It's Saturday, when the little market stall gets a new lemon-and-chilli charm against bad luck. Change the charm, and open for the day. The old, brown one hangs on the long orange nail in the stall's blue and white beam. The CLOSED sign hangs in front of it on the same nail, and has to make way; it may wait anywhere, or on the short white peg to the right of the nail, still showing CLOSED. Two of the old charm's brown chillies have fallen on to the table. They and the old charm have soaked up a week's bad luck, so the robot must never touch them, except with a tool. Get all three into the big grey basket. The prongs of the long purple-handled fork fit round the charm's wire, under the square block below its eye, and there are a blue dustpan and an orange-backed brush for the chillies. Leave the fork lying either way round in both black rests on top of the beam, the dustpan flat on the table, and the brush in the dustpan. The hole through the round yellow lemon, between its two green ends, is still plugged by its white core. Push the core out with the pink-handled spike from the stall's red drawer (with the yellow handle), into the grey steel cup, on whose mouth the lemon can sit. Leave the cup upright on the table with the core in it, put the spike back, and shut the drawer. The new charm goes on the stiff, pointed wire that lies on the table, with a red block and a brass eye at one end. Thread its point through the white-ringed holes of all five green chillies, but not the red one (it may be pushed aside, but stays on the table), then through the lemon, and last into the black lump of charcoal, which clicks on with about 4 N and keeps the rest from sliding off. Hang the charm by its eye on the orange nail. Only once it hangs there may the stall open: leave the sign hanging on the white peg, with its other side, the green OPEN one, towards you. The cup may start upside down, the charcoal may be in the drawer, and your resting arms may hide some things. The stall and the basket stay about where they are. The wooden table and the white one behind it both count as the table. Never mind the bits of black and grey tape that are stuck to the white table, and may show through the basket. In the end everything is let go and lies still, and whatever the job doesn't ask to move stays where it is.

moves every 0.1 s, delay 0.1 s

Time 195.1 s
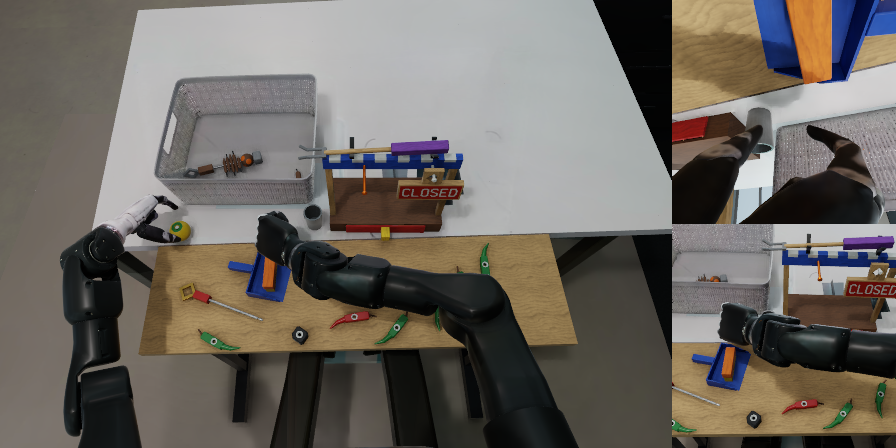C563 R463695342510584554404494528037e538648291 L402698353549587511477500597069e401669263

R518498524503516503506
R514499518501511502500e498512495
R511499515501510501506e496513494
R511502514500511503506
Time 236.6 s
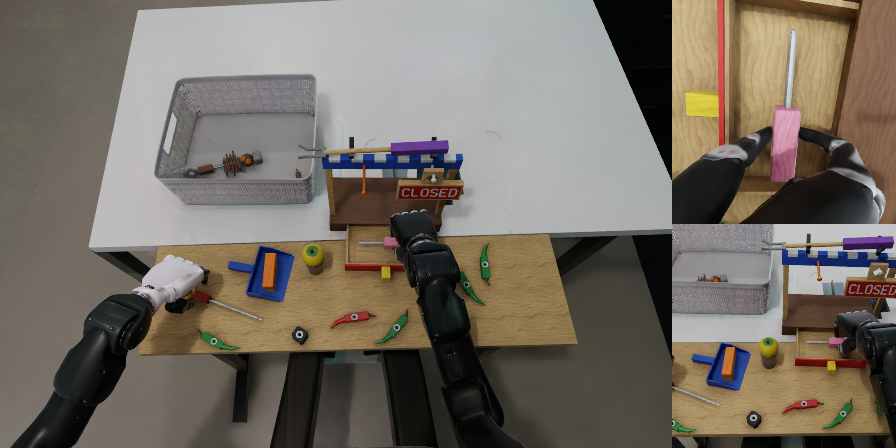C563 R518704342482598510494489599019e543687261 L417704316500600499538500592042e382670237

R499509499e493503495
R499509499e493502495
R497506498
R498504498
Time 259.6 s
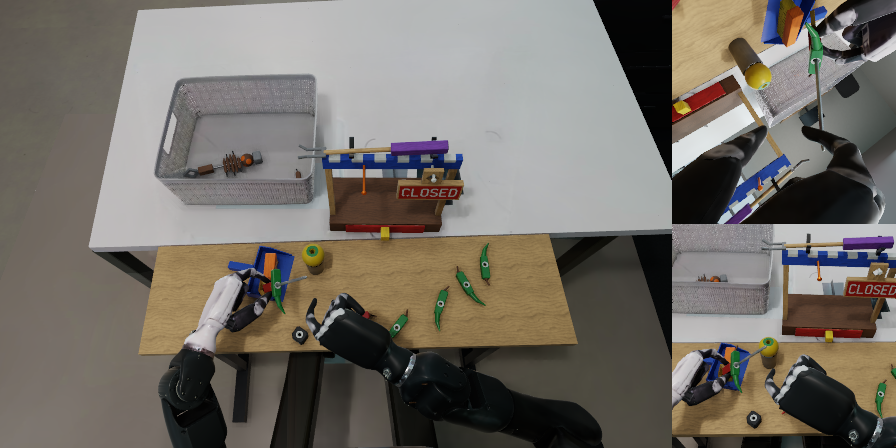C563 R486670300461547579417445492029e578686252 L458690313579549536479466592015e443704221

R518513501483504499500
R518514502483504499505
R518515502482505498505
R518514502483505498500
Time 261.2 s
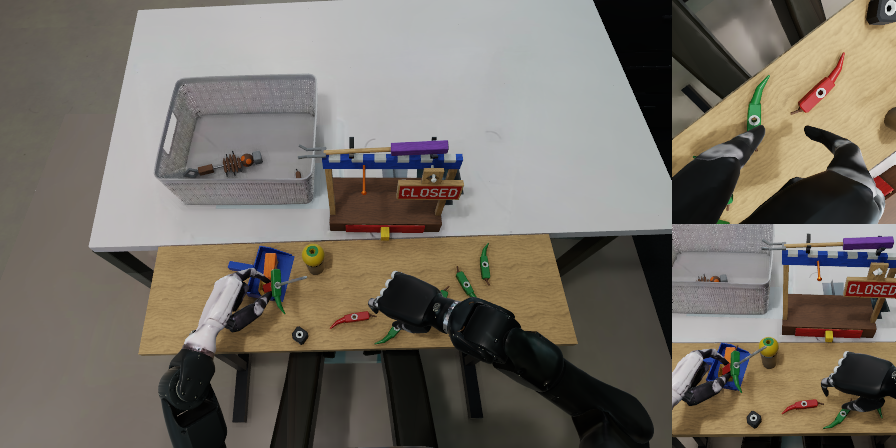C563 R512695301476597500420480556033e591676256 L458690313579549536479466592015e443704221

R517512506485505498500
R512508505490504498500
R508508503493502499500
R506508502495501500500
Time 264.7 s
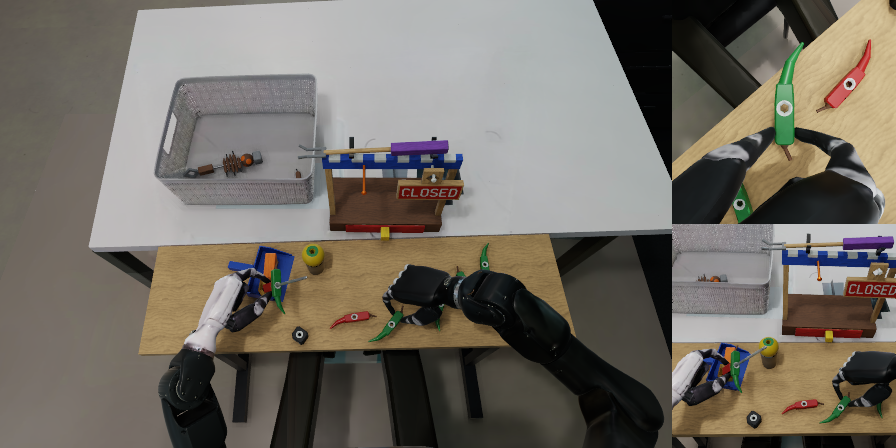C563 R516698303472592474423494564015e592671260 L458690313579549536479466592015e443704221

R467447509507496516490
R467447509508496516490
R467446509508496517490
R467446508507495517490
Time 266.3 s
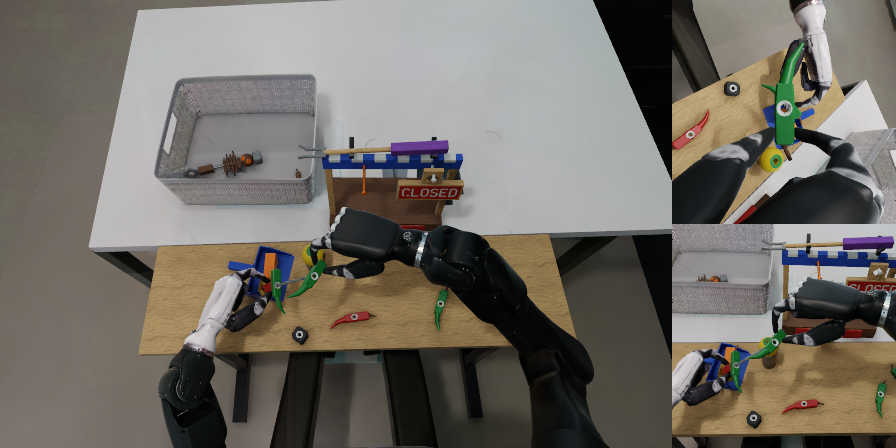C563 R484656311432572485431445547015e572669275 L458690313579549536479466592015e443704221

R501497501
R501496501
R500496501
R501497500
R500498500
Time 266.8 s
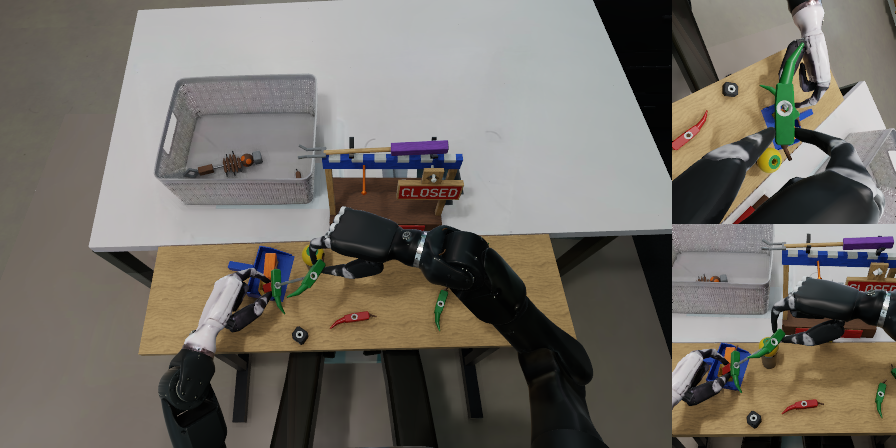C563 R484656311432572485431445547015e572669275 L458690313579549536479466592015e443704221

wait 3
R499503501
R498506503
R496509503
R495508502
R495508500
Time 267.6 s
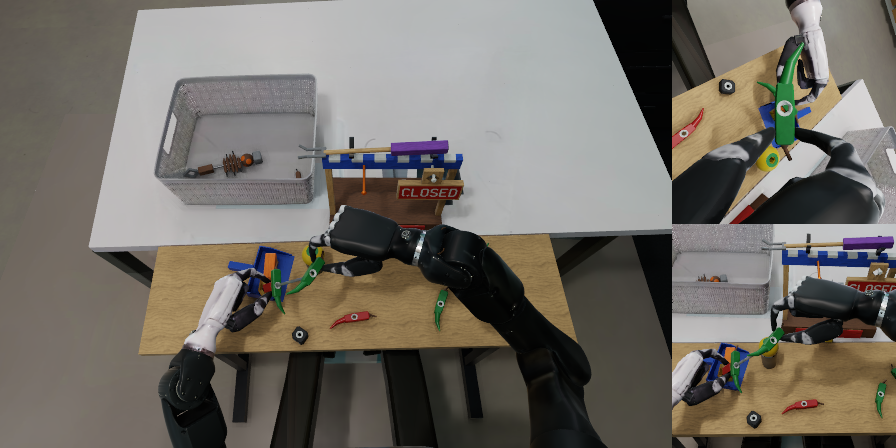C563 R483657312431571486432444547015e571670275 L458690313579549536479466592015e443704221

R495508500
R496506500
R496506500
R496507501
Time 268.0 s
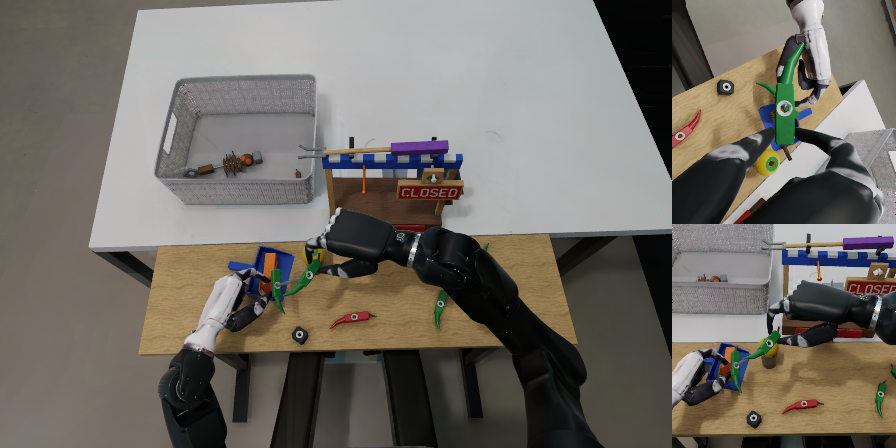C563 R481659312431571485432444547015e570671275 L458690313579549536479466592015e443704221

R495509501
R496508501
R498505501e503498501
R499502500e504497501
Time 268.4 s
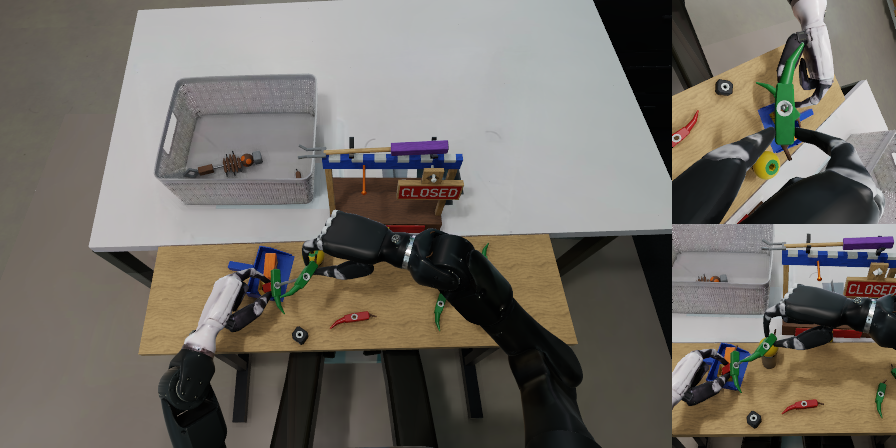C563 R480661313431571485432444547015e569672274 L457690314579549537478466592015e443704221

hold
hold
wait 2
R495507502
R490515503
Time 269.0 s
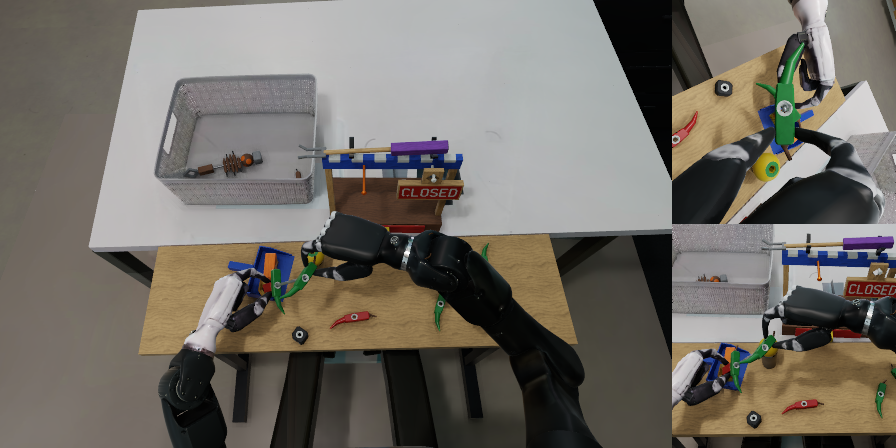C563 R479662313431571485432444547015e569671274 L458690313579549536479466592015e443704221

R492512502
R492511502
R492512502
R492513502
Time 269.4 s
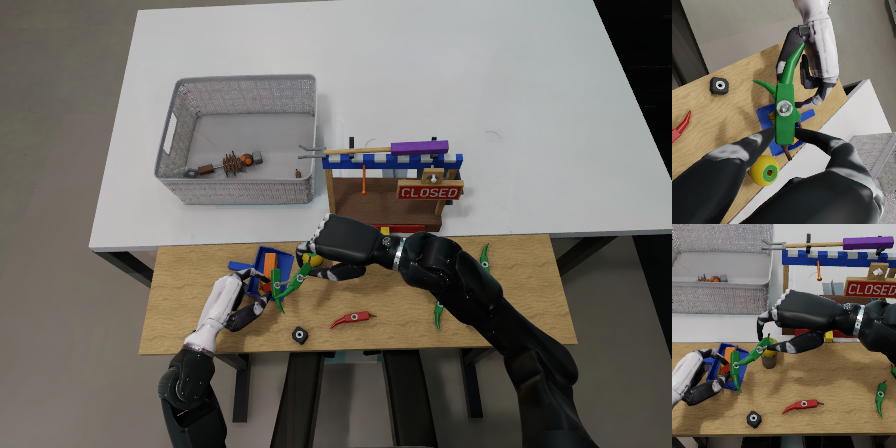C563 R477666314432571485431444546015e567672274 L458690314579549537479466592015e443704221

R495509501e501498501
R496508500e503497502
R496508500
R496507501
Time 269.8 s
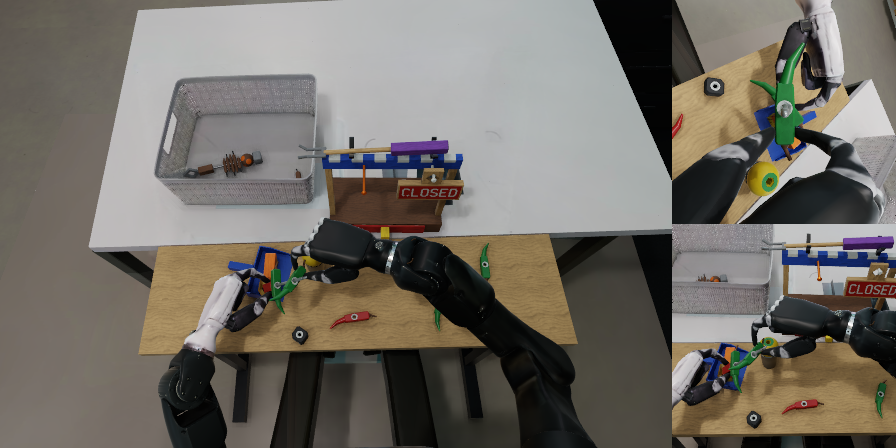C563 R474670314431571485432444547015e566673274 L458689313579549536479466592015e443704221

R495507501
R495508502
R496508502
R498505501e502496503
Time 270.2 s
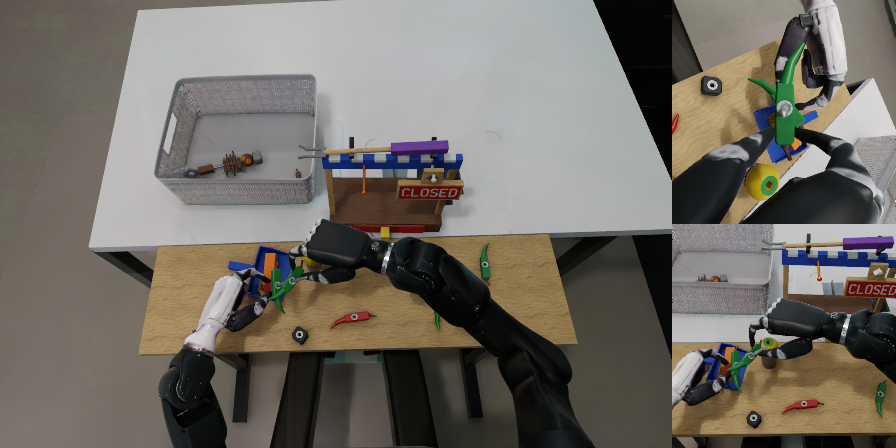C563 R473672315431571485432444547015e565673274 L458689313579549536479466592015e443704221

R499503500e504496503
hold
hold
R500500500500500499524
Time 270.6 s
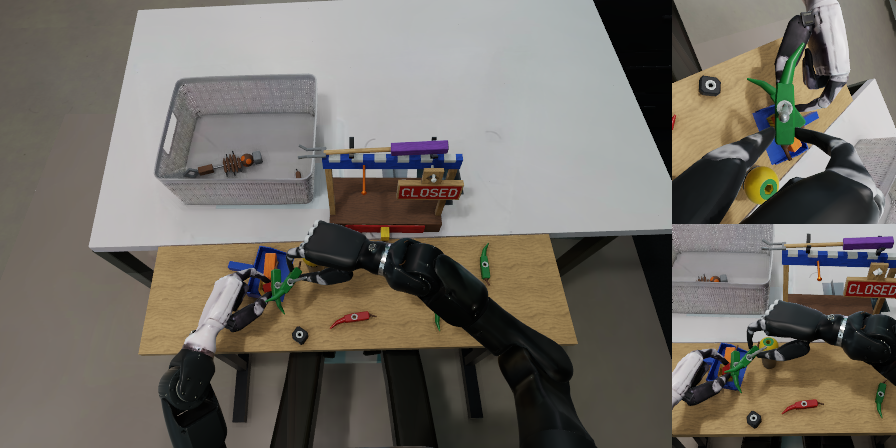C563 R472673315431571485432444547015e566672275 L458689313579549536479466592015e443704221

R500500500500500499524
R500500500500500500514
hold
hold
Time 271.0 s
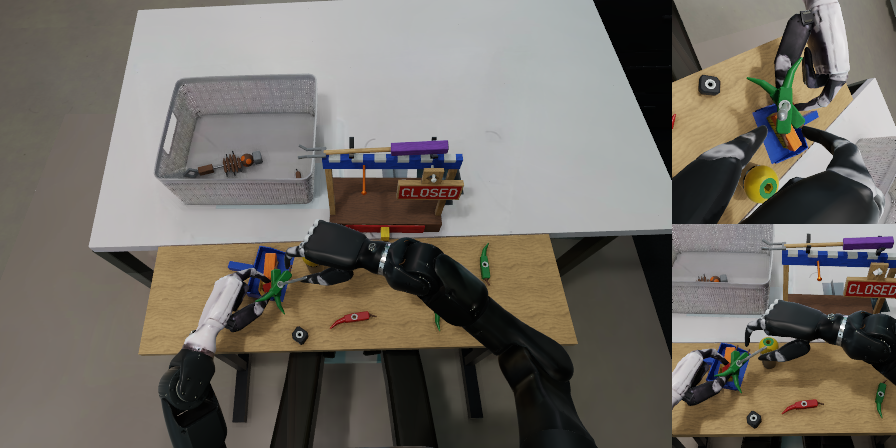C563 R472673315432571485432444547029e566672275 L458689313579549536479466592015e443704221

hold
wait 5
R510487500
R521474500
R532469502502501499500
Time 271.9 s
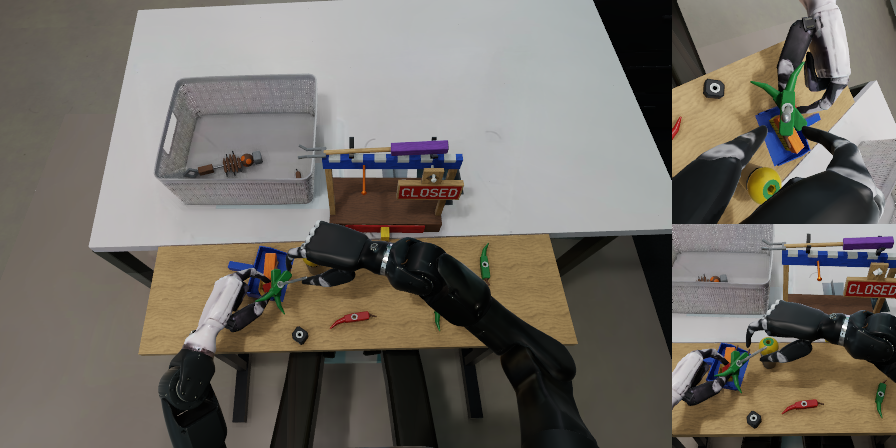C563 R474671314432571483431445547029e568671275 L458689313579549536479466592015e443704221

R536469502502502497500
R536490502501503493500
R535508503501503491500
R532518502500503491500
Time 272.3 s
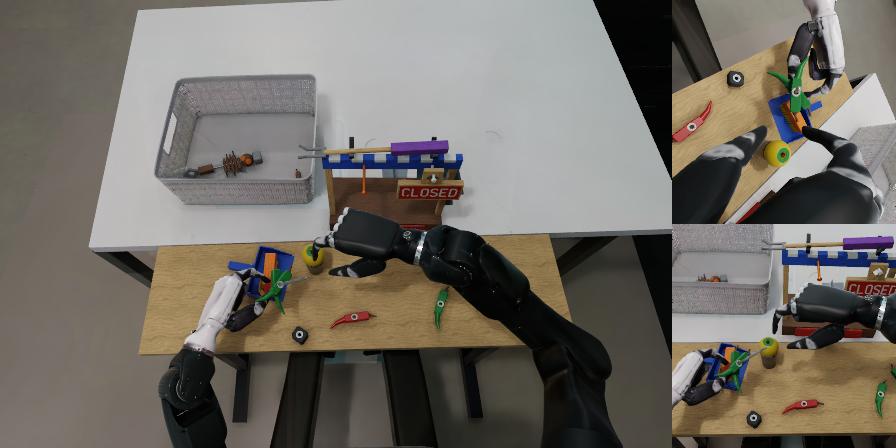C563 R486663314435575485429448548029e578666275 L458689313579549536479466592015e443704221

R532522501499503490500
R533524500499503489500
R532523500499503490500
R532523501499503490505
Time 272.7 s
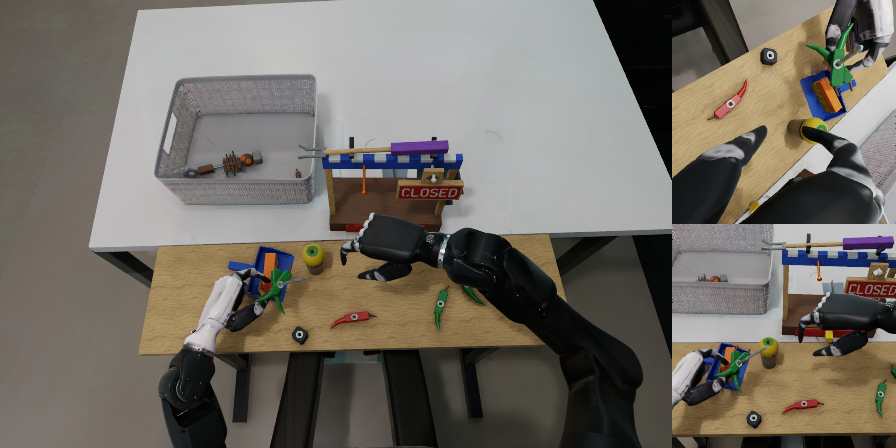C563 R498670315444582487425458552029e586663272 L458689313579549536479466592015e443704221

R533524500499502489505e522490490
R532523500499502490500e521490491
R533523501499503490500
R533523502499504490500
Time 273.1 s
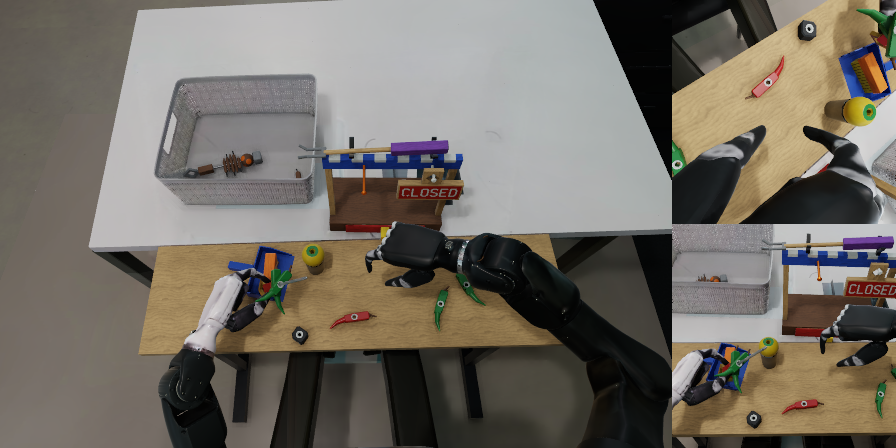C563 R510678314456589487422469554031e593660269 L458689313579549536479466592015e443704221

R532524501499503490500
R533524500499503489500
R533524500499503489500
R532523500499503490500
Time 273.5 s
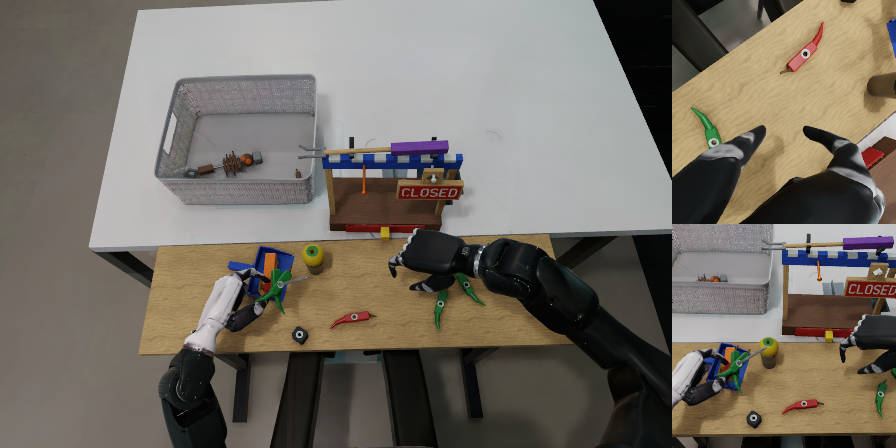C563 R521686315467594488420480557031e599658265 L458689313579549536479466592015e443704221

R532524500498503490505
R531523500498503490505e513489494
R528520500499503491500e512488495
R522514501500502493500
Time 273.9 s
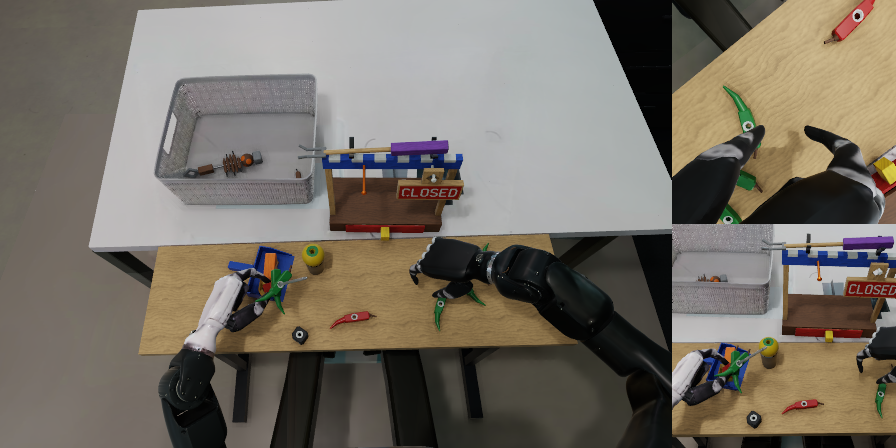C563 R532696314479597486420492560033e603656263 L458689313579549536479466592015e443704221

R516510503500502496500
R512510502500501497500
R510511501500501497500
R508510500
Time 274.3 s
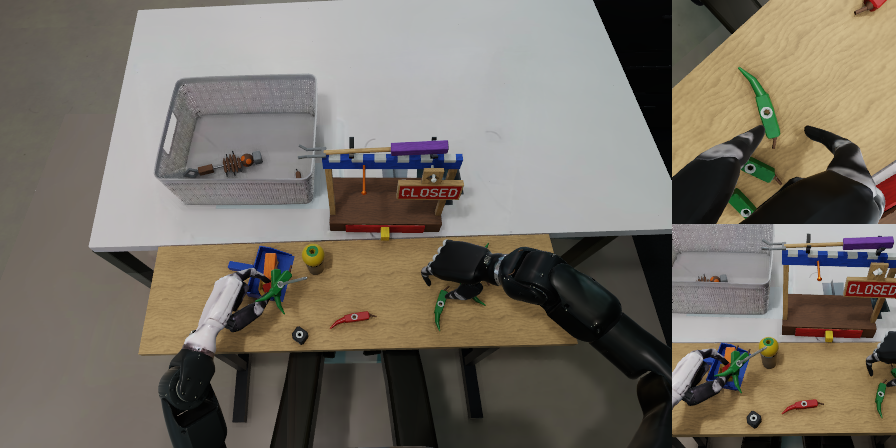C563 R538700315485598487421496561033e605654261 L458689313579549536479466592015e443704221

R507509499500500498500e503493501
R507508499500500497500e504491502
R508506501500501497500
R506503504
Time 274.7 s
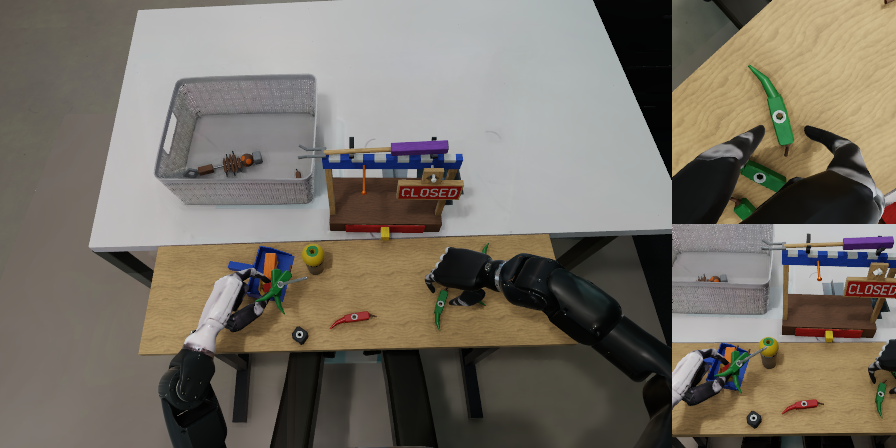C563 R540704314488598485421499561033e606653261 L458689313579549536479466592015e443704221

R505504503500501498500
R504503502
R502502501
hold
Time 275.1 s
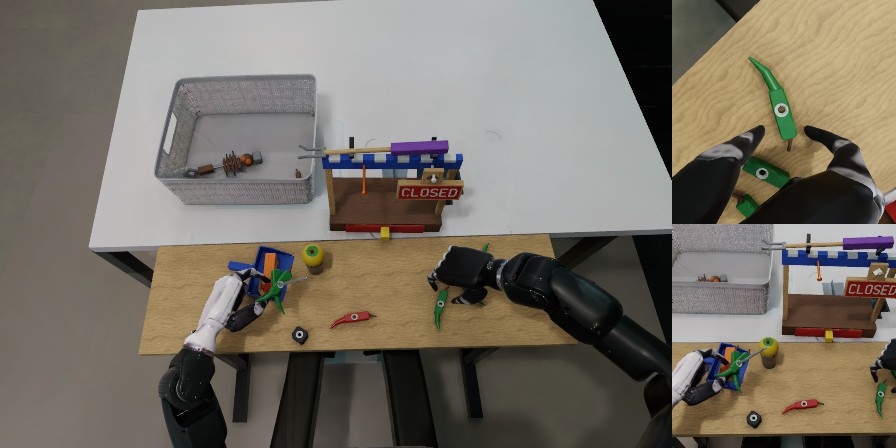C563 R542705314489598485422500562033e606653261 L458689313579549536479466592015e443704221

hold
hold
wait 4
R500505500
R500509500
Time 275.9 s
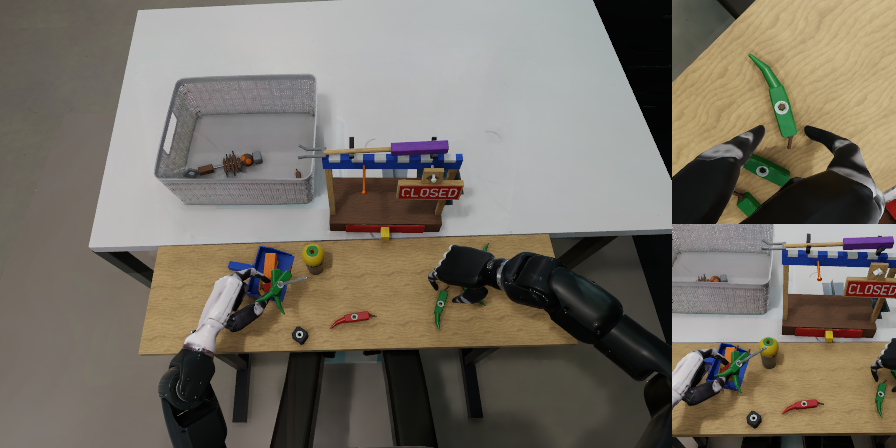C563 R542705315490598486422501562033e606653261 L458689313579549536479466592015e443704221

R499510499
R498509498
R498509498e501498501
R499509498e501497501
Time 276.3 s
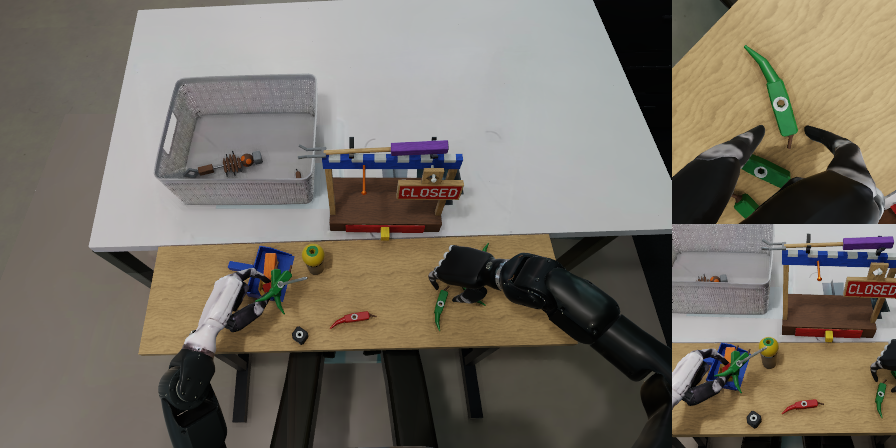C563 R543708315490599486422501563033e605654261 L458689313579549536479466592015e443704221

R500509499
R500504502
R500503500501500501464
R500503500501500500464
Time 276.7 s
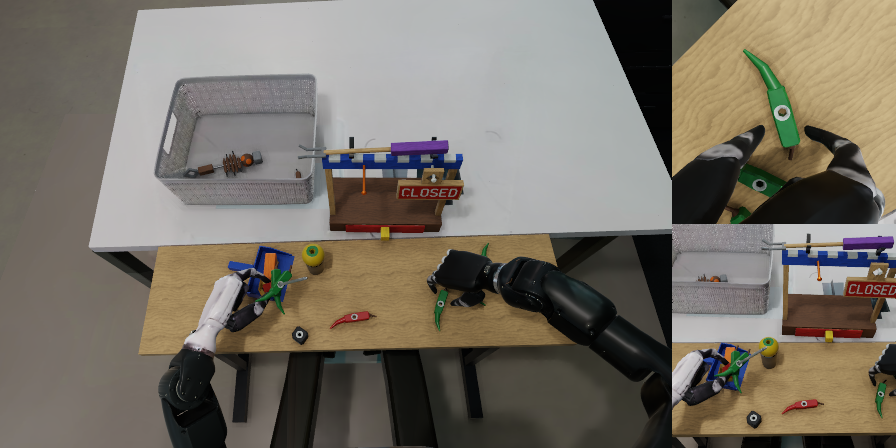C563 R542710315490599486421500562025e605654261 L458689313579549536479466592015e443704221

R499501499500500501488e501497501
R499501499500500501488
R500501499499500500488
hold
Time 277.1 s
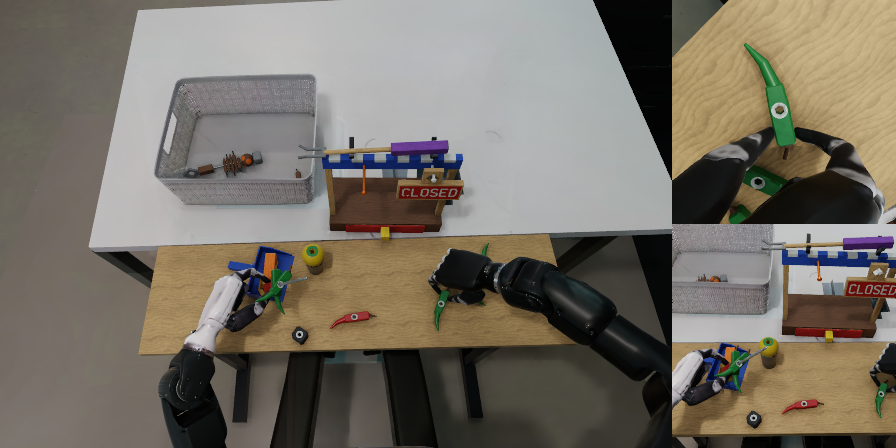C563 R543710316490599487421500562016e605653262 L458689313579549536479466592015e443704221

hold
hold
hold
hold
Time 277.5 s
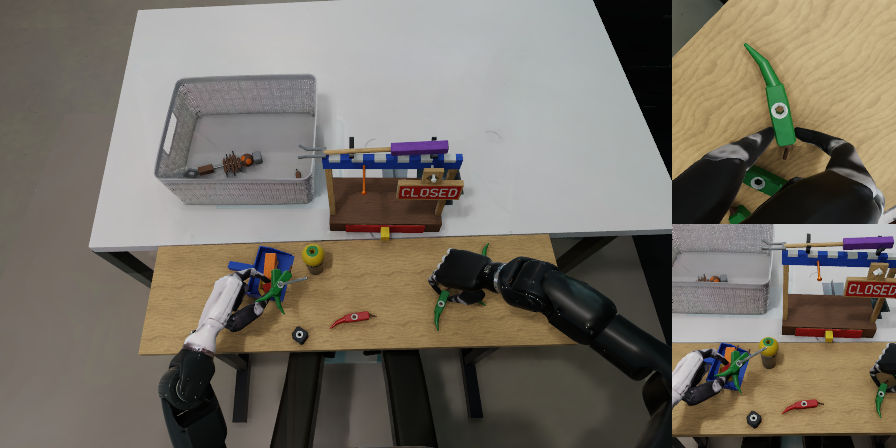C563 R543710316490599487421500562016e605653262 L458689313579549536479466592015e443704221

hold
R495478499501500501490
R490457499502500503490
R475448500505497507490
R465450503507496510490
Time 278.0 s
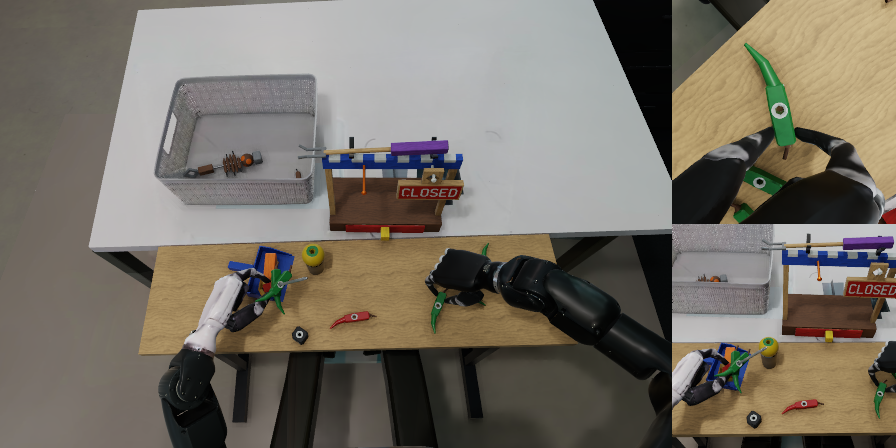C563 R539703313486598486421498562016e606651262 L458689313579549536479466592015e443704221

R458455499507495512490
R455457497507495513490
R454457497506495513490
R454457497506495513490
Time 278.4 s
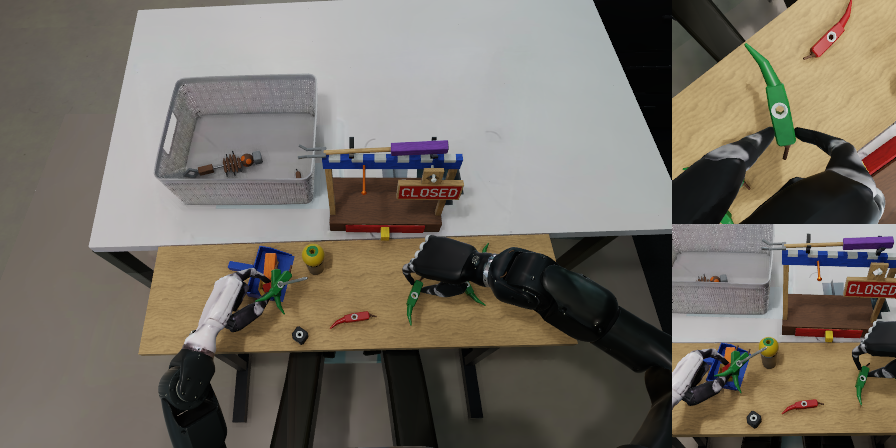C563 R524686313472596492420481557016e604649266 L458689313579549536479466592015e443704221

R454456498507495513490
R453456497507495513490
R453455496507495514490
R452455495506495514490
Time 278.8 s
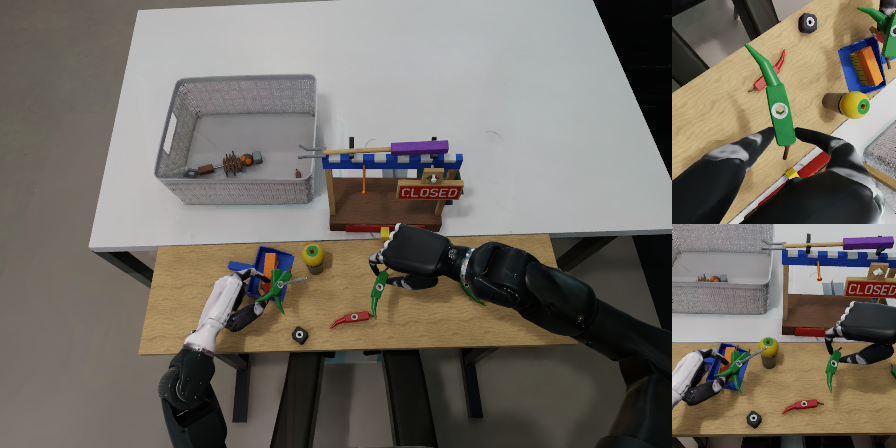C563 R507671312456590497422464551016e598650272 L458689313579549536479466592015e443704221

R453456495506495513490
R453455494507494513490
R465471496505496509490e473509513
R479489499503498505490e481511506
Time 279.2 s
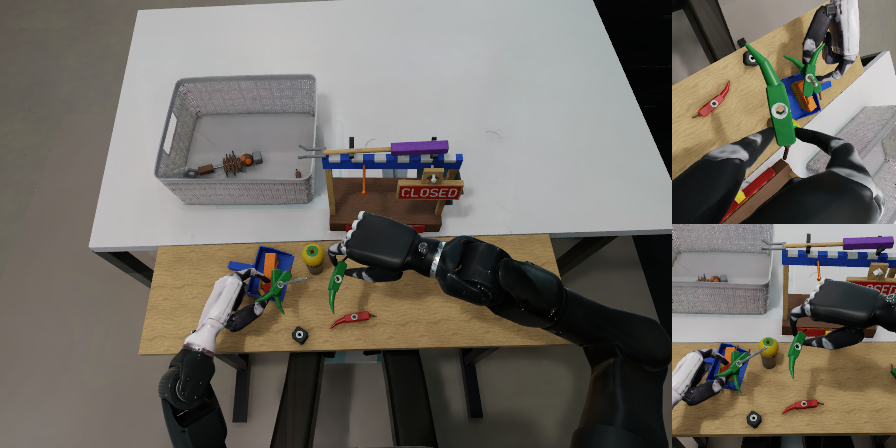C563 R490656311442582500427448544016e588652278 L458689313579549536479466592015e443704221

R488499500501499503490
R492502500
R493502501
R492501501501499502490
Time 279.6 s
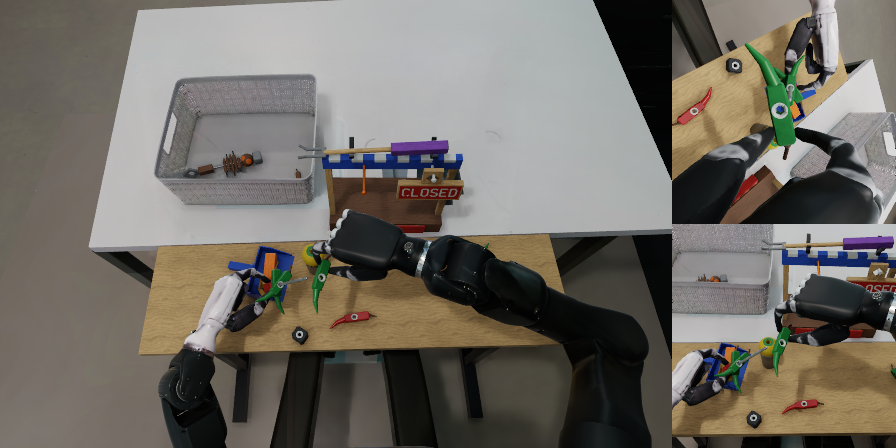C563 R485655310440580501428445542016e583654280 L458689313579549536479466592015e443704221

R492501502
R495501501
R498500500e495508498
Re497507498
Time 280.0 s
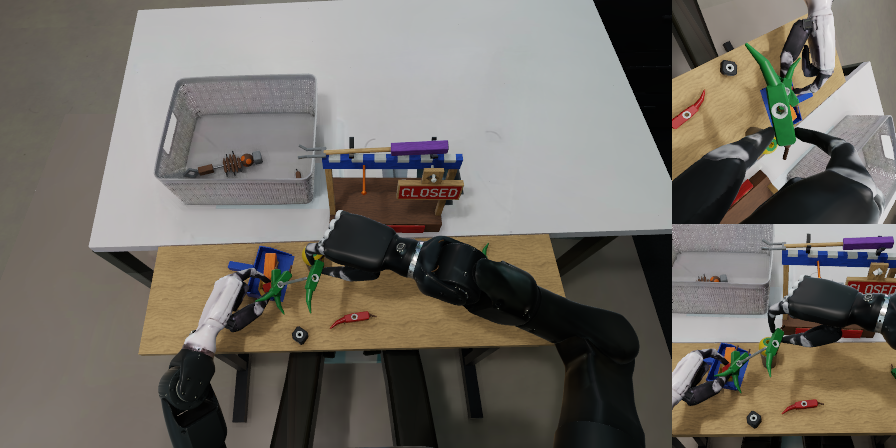C563 R483656311439579501428444541016e581655280 L458689313579549536479466592015e443704221

hold
hold
hold
hold
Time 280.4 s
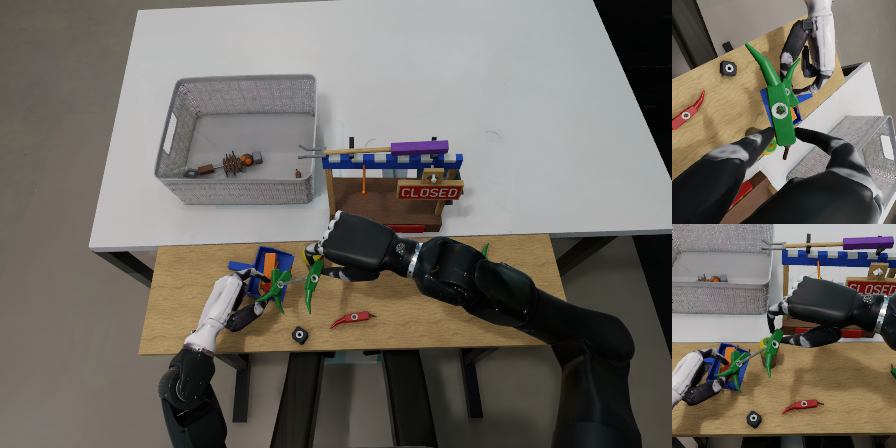C563 R483656311439579501428444541016e580657280 L458689313579549536479466592015e443704221

hold
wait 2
R498502502
R497505504
R496505503
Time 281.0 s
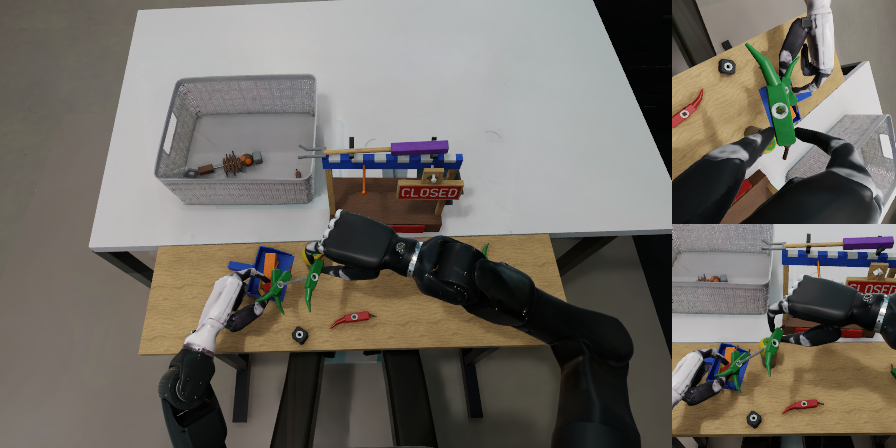C563 R483656311439579501428444541016e580657280 L458689313579549536479466592015e443704221

R495505502
R495505501
R496505501
R496506500
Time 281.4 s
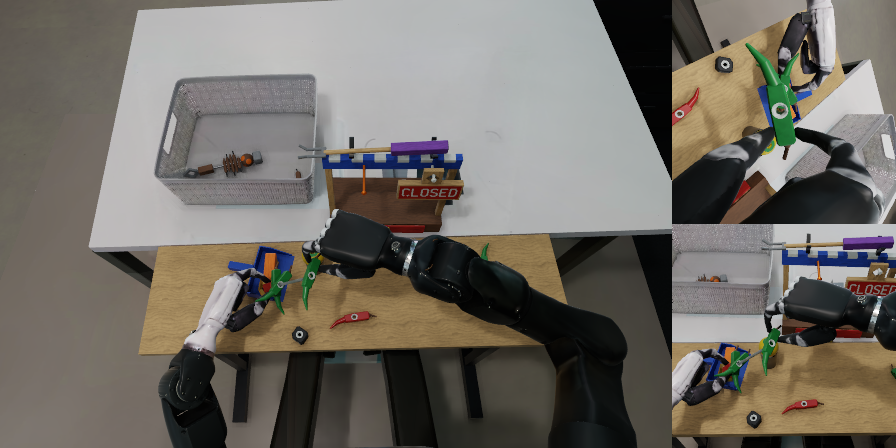C563 R481658312439579501428444541016e579658280 L458689313579549536479466592015e443704221

R495506500e494509497
R496504500e494508498
R496505500
R496505501
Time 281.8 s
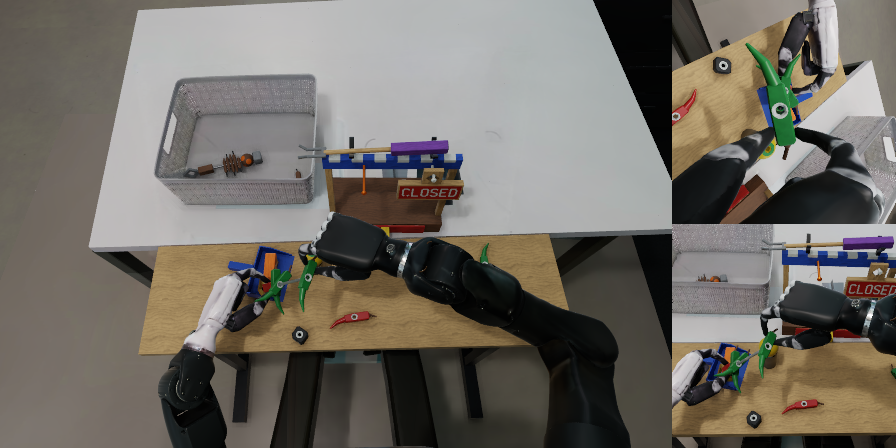C563 R480660313439579501428444541016e577660279 L457690314579549537479466592015e443704221

R496506501
R498503501
hold
hold
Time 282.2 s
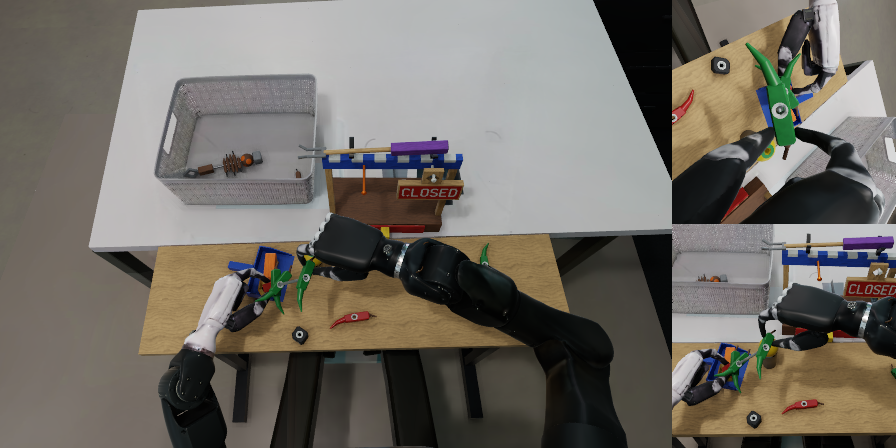C563 R479661313439579501428444541016e575662279 L458690314579549536479466592015e443704221

hold
R494508502
R489515503499501501490
R488518503
R489516502
R491513502
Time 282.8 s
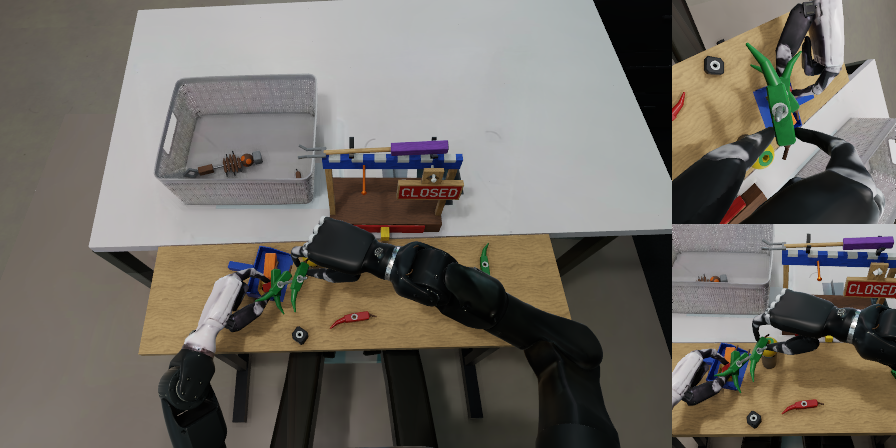C563 R475666314438578501429443542016e573664279 L458690314579549537479466592015e443704221

R495507500
R496506500
R496506501
R495507501
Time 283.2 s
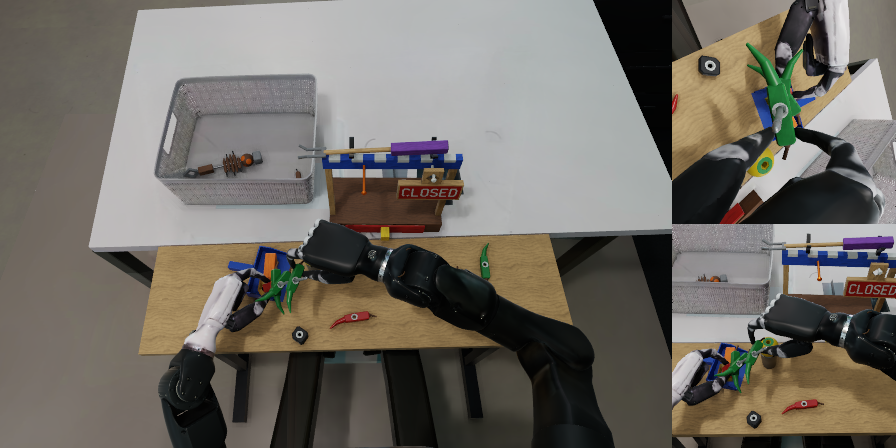C563 R473670315438578501429443542016e571666278 L458690314579549537479466592015e443704221

R495507500
R495507500
R496507500
R497504500
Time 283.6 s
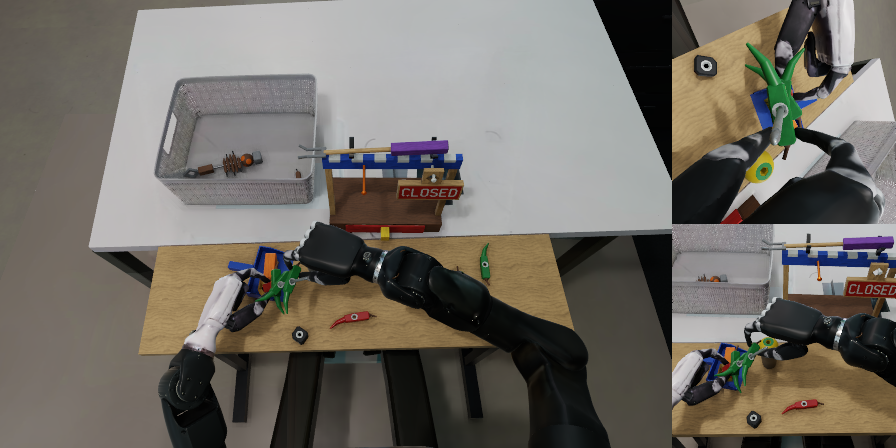C563 R472672315438578501429443542016e569667278 L458689314579549537479466592015e443704221

hold
hold
hold
R500500500500499500524
R500500500500499500524
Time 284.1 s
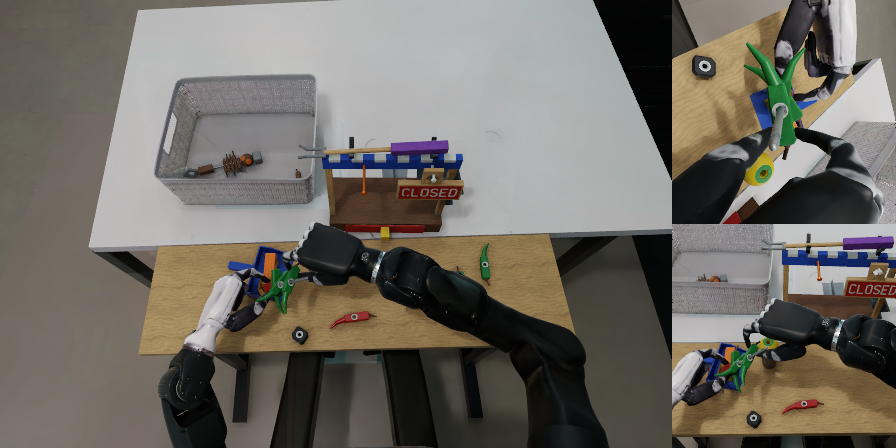C563 R471673315438578501429443542017e569667278 L458689313579549537479466592015e443704221

R500500500500500500514
hold
hold
hold
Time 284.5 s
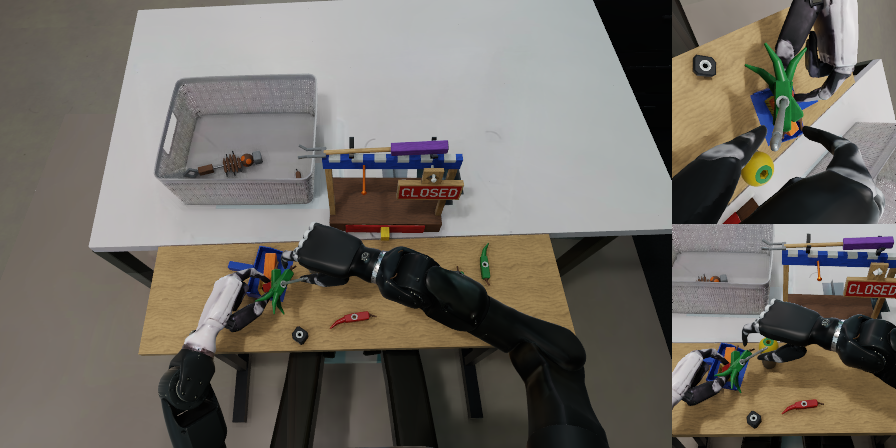C563 R471673315438578501429443542030e569667278 L458689313579549537479466592015e443704221

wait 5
R511485499
R521471497
R534466499504500498500
R540469501507500496500
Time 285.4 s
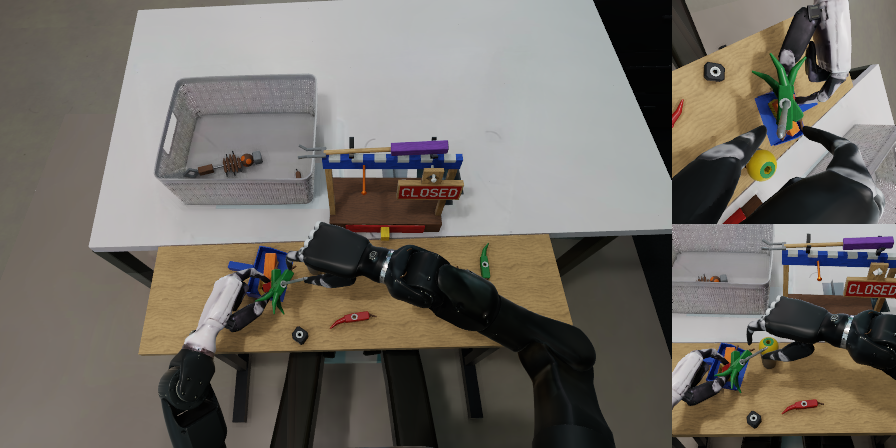C563 R475667313438578499428444541030e573665278 L458689313579549536479466592015e443704221

R540489503510500494500
R538507504512499491500
R531514503510499492500
R531518502509499492500
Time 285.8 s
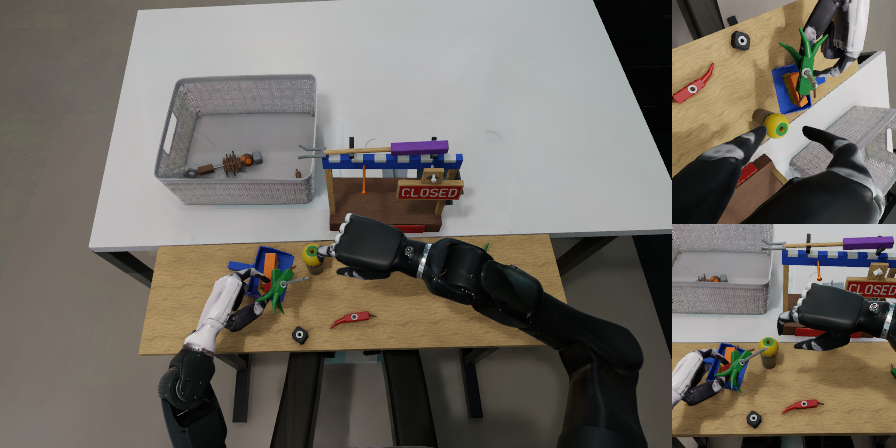C563 R489663314444582509423445532030e585658276 L458689313579549536479466592015e443704221

R533520502511498491500
R530518502509499492500
R531518502508499492500
R532519501510498491500
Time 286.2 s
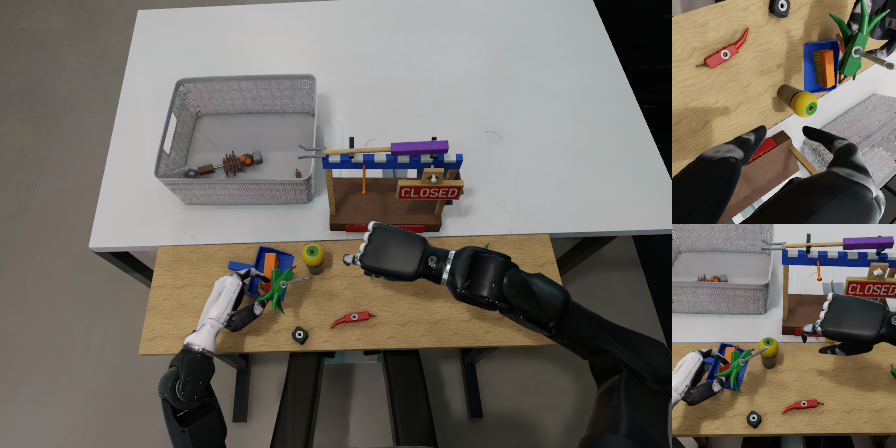C563 R500669315453586520417449522030e593656272 L458689313579549536479466592015e443704221

R530518501509499492500e524484488
R531519500509499492505e525480488
R535519502511499490505
R531514503510499492500
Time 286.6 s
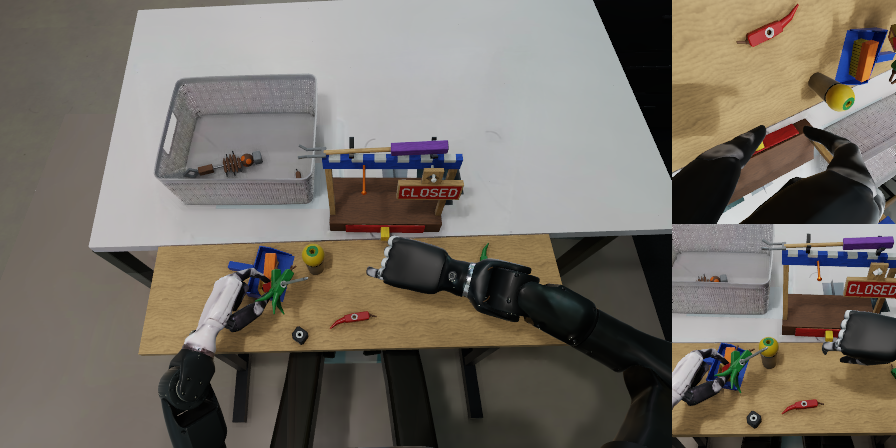C563 R511677315462587532411456512031e602652267 L458689313579549536479466592015e443704221

R530516501509499492500
R533521500509498491500e518482487
R529519500508499492500e517479490
R533518503509500490500
